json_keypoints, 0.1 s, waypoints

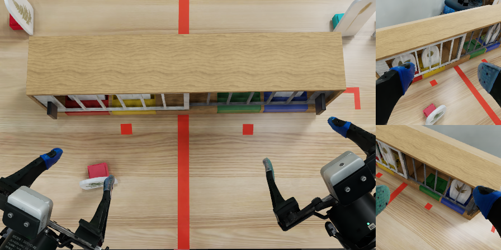R 240 -164 209, 82 45 -36, 51 -85 9, 94. L 209 123 210, 85 -45 -27, -46 -89 3, 73. Camera 135 -14 822, 21 0 -98, -1 -100 0
{"right": {"points": [141.9, -218.3, 252.2, 210.6, -115.3, 203.8, 269.2, -212.7, 214.7]}, "left": {"points": [107.0, 177.2, 242.0, 187.9, 82.0, 211.2, 230.6, 164.6, 208.4]}}

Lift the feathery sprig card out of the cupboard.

{"left": {"points": [68.4, 139.3, 180.7, 172.1, 78.5, 135.2, 183.1, 170.1, 131.6]}}
